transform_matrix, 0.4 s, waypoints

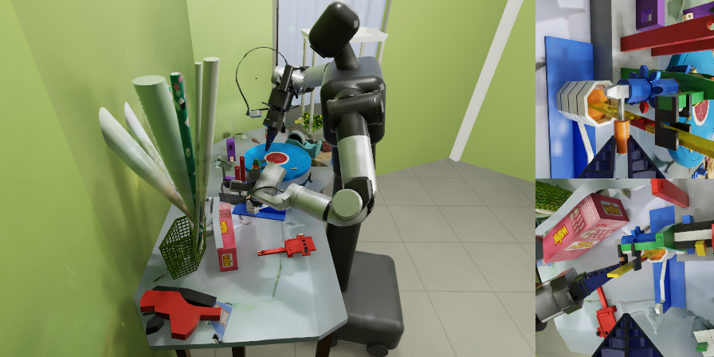R 283 50 272, 25 53 -81, -6 -83 -56, 0. L 304 151 135, 36 -68 -64, 0 -69 73, 11. Camera 58 1124 886, 17 -81 -57, -98 -20 0
right matrix: 0.967 -0.062 0.248 0.283 -0.189 -0.828 0.528 0.050 0.172 -0.557 -0.812 0.272; gripper: 0.000
left matrix: 0.933 0.005 0.359 0.304 0.265 -0.685 -0.679 0.151 0.243 0.729 -0.641 0.135; gripper: 0.011

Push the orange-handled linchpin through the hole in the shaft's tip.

left matrix: 0.935 0.007 0.355 0.308 0.263 -0.685 -0.679 0.150 0.238 0.728 -0.642 0.135; gripper: 0.000
